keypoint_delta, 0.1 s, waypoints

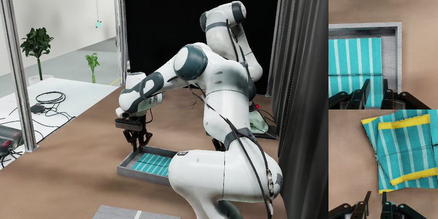R 266 687 1175, 0 100 1, -82 0 57, 21. L -118 681 1256, 0 100 -1, -92 0 39, 26. Camera 758, 0 36 93, 100 0 0

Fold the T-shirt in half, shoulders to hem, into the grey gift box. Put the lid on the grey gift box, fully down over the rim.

R500500500504500496497500502 L497473460508501514511499498
